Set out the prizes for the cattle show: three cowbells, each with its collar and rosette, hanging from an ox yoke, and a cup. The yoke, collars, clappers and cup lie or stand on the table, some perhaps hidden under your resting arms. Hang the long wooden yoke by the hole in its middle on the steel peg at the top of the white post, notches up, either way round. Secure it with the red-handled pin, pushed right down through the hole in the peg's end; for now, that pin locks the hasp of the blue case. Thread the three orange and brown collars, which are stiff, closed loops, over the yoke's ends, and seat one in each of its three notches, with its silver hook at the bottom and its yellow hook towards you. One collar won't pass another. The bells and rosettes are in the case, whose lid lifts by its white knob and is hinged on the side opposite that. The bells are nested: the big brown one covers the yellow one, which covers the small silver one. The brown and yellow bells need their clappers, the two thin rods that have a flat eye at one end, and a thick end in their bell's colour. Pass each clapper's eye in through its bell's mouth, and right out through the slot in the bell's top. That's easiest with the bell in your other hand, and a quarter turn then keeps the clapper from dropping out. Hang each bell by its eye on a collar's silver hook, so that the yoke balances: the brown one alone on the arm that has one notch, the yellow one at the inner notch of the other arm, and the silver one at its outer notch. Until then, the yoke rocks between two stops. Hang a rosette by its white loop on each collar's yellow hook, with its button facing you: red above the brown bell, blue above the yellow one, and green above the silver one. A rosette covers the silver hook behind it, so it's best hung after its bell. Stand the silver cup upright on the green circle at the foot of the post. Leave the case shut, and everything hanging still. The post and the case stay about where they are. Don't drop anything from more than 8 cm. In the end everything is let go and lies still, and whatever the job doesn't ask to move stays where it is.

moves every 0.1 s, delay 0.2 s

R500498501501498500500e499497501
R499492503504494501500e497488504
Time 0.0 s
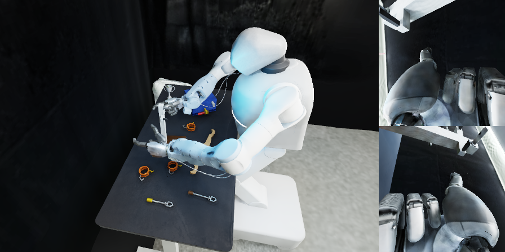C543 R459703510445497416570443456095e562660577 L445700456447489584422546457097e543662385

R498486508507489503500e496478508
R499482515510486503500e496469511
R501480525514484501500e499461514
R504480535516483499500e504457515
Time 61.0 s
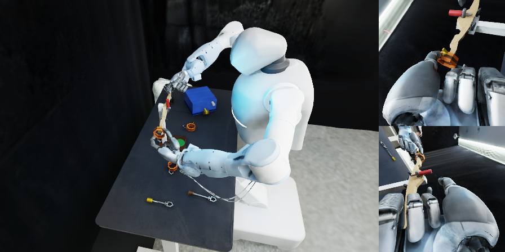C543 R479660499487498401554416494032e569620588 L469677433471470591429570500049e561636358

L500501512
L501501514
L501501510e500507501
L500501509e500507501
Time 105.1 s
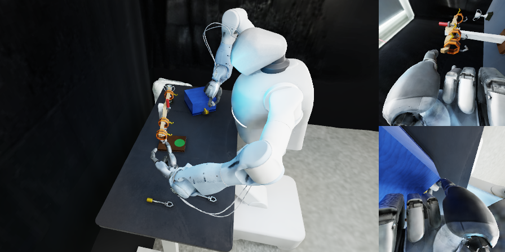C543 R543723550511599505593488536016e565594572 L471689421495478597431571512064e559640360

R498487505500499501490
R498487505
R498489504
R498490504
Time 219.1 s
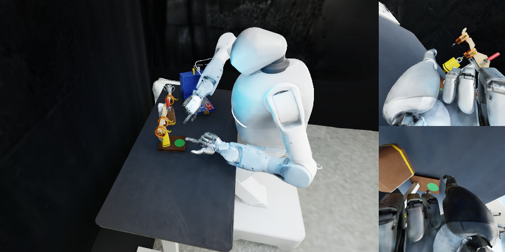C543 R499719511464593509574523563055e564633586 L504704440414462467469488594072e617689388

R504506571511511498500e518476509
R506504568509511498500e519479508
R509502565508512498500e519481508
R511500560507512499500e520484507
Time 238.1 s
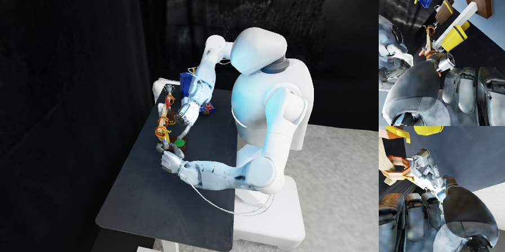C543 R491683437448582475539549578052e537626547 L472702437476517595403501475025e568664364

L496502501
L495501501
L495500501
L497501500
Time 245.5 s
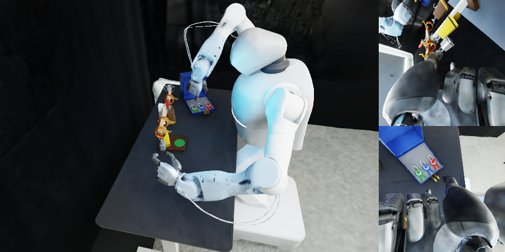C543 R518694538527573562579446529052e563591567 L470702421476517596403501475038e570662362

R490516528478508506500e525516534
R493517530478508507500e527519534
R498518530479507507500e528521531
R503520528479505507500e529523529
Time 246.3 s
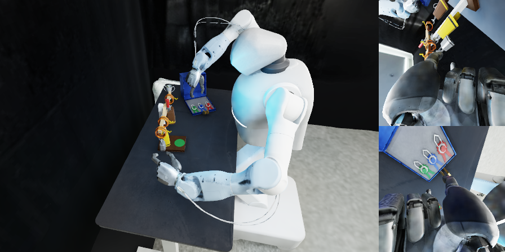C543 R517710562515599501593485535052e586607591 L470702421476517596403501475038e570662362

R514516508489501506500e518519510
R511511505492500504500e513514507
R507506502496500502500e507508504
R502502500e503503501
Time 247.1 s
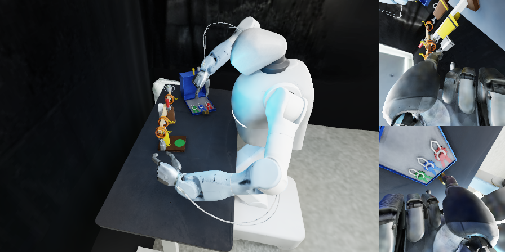C543 R524716566507598484594499535052e595617597 L470702421476517596403501475038e570662362

R500506500500500500488
R500510500500499500488
R500510499
R500509499
R500508500e489498497
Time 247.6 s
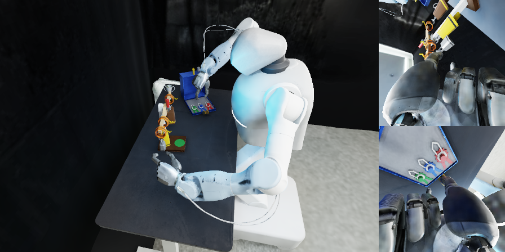C543 R524720565507598484593499536042e593618596 L470702421476517596403501475038e570662362

R500507500e489497497
R501506500
R500505500500500500488
R500505500500499500488
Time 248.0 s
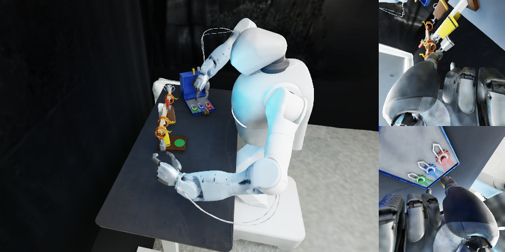C543 R524723565507598484593499536042e590618596 L470702421476517596403501475038e570662362

R500505500
R500505500
R500504499
R500503499
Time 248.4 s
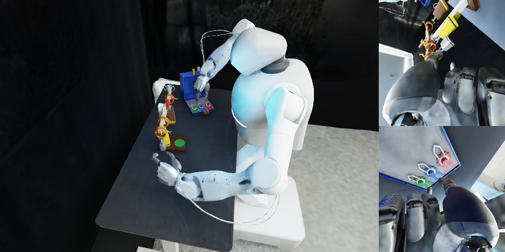C543 R524725565507598484593499537030e588619596 L470702421476517596403501475038e570662362

R500503500e493497497
R500504500e492497497
R500504500
R499503500
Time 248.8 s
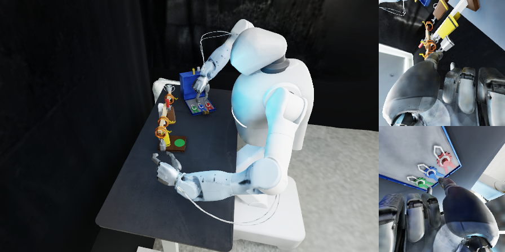C543 R524726565507598484593499537030e586619595 L470702421476517596403501475038e570662362

R499503500
R500504500
R500504500
R500503500
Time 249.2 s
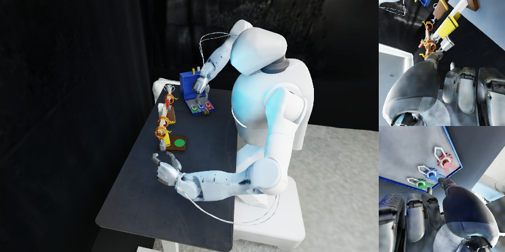C543 R524728565507598484593499537030e585619595 L470702421476517596403501475038e570662362

R500503500
hold
hold
hold
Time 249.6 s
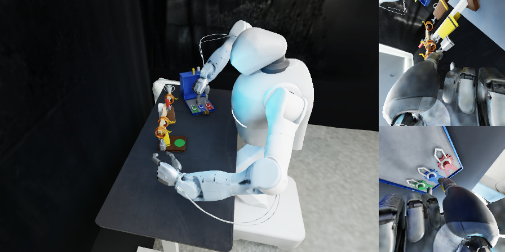C543 R524729565507598484593499537030e584620595 L470702421476517596403501475038e570662362

hold
R499505500
R500511499
R501512499
R500508500
R500506500
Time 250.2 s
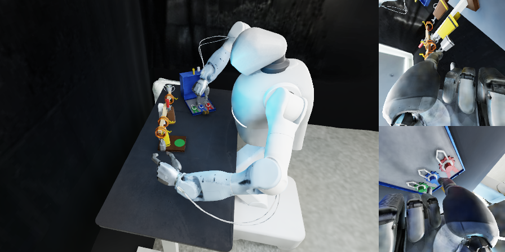C543 R524733565507598484593499537030e582622594 L470702421476517596403501475038e570662362

R501507499
R501507499
R500507499
R500504500500501500471
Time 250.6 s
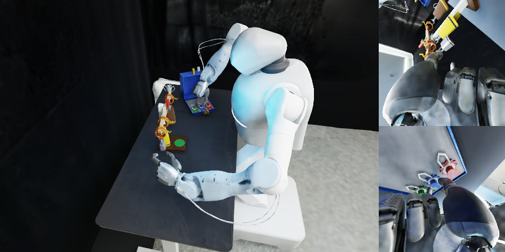C543 R524735565507598484593499537030e580623594 L470702421476517596403501475038e570662362

R500501500500501500471
R501500500500500500489
R501500500500500500489
R500500500500500500489
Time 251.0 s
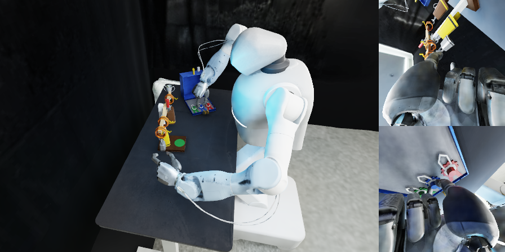C543 R524736564507598484593500536015e580623594 L470702421476517596403501475038e570662362

R500494500
R500488500
R500489500
R500489500
R501487500
R500489500
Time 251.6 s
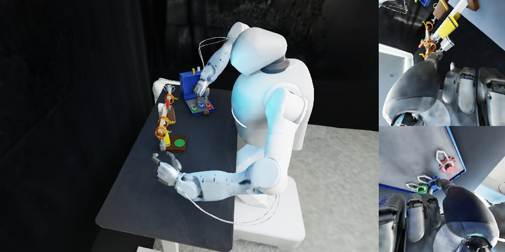C543 R524732564507598484593499536015e582621594 L470702421476517596403501475038e570662362

R500495500e498494498
Re496496498
hold
hold
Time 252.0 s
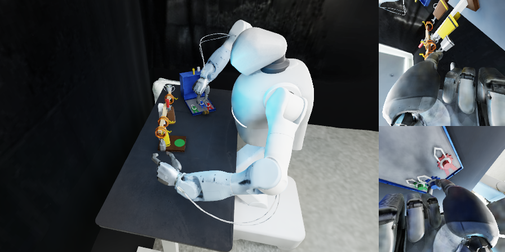C543 R524729565507598484593499536015e584619594 L470702421476517596403501475038e570662362

hold
L499499500501499500500e501501500
L496495500505496497500e503502500
L492491500510492493500e507504500
L491489499514488490500e510507500
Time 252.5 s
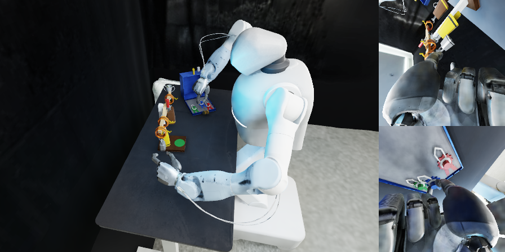C543 R524729565507598484593499536015e583619594 L469701421474514595404504473038e571663362

L491488498518486487500e513508500
L493489496521486483500e515508500
L497490495524487480500e518508500
L502492495525489478500e521508499
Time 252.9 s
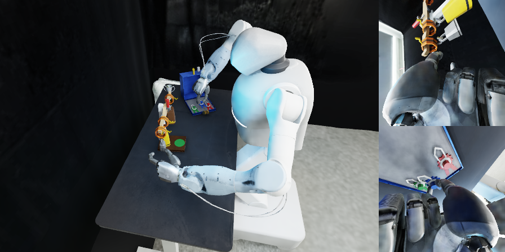C543 R524729565507598484593499536015e583619594 L465695420456497590414532459038e577666362

L508494498526492476500e522507499
L514494502527494474500e524505499
L519494507526498475500e524504499
L524491512525501476500e524502499
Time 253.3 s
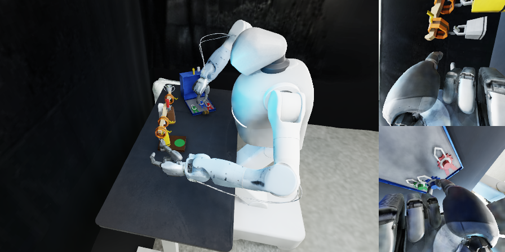C543 R524729565507598484593499536015e583619594 L468691419440483578440574470038e585668361

L528489515523503478500e523500499
L530488517520505481500e521499499
L529487517517507484500e518498499
L525487515514506487500e515498499
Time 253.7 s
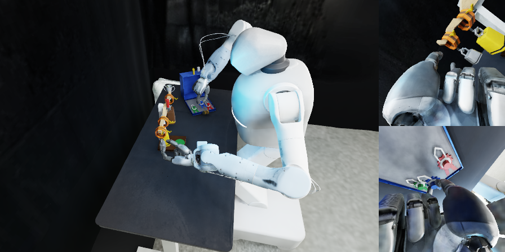C543 R524729565507598484593499536015e583619594 L479685425437477574468595503038e595669361

L519490511510505491500e511498500
L512494506505503495500e507499500
L505498502e503500500
hold
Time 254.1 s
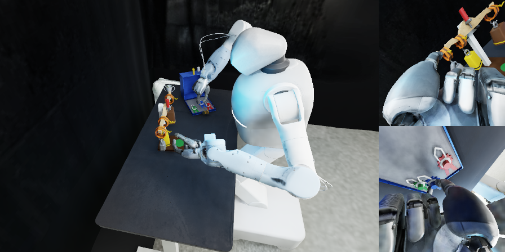C543 R524729565507598484593499536015e583619594 L488681430439474575483597519038e600668360

hold
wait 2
R495496492502497500490e495497498
R483485468507488502490e483488490
R473473440514476505490e469478480
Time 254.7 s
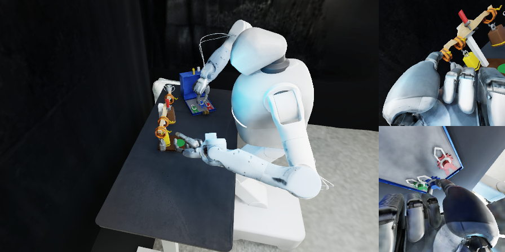C543 R523728563507599485593499538015e580617592 L488681430439474575483597519038e600668360

R473464419520467509490e461471470
R480460408524463515490e459468461
R491461406524462520490e463469456
R503465412520464522490e469473455
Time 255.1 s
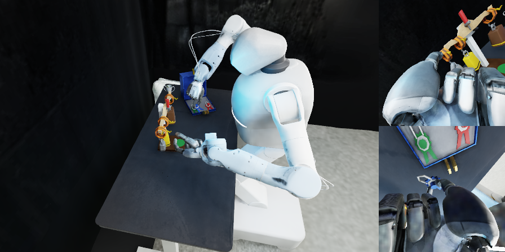C543 R512714530492599515567494574015e568607582 L488681430439474575483597519038e600668360

R509472430514471519490e478479462
R508483457507482512490e488488476
R504494484502493505490e496496491
R501499498
